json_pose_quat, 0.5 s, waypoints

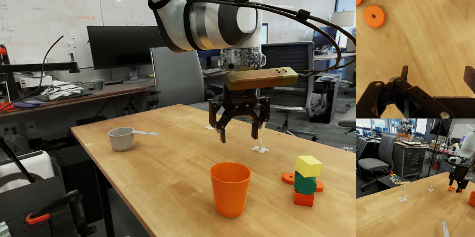R 593 10 89, 2 -1 -100, -90 43 -2, 79. Camera 194 -352 313, 50 81 -30, 84 -54 -5
{"arm": {"position": [0.593, 0.010, 0.089], "rotation": [0.007, -0.534, 0.846, -0.007], "gripper": 0.079}}

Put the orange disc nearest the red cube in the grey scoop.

{"arm": {"position": [0.655, -0.095, 0.048], "rotation": [0.000, -0.596, 0.803, 0.001], "gripper": 0.078}}
